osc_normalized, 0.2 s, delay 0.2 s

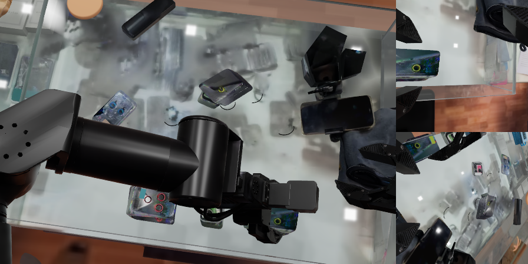R 432 -239 156, 35 57 -75, 85 -53 -1, 74. L 343 -123 64, 2 -45 -89, -100 -2 -1, 67. Camera 165 13 1061, 32 4 -95, 13 -99 0

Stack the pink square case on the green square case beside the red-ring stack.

[0.000, 0.000, 0.000, 0.000, 0.000, 0.000, -0.45, -0.003, -0.001, -0.001, -0.003, 0.003, 0.002, -0.29]
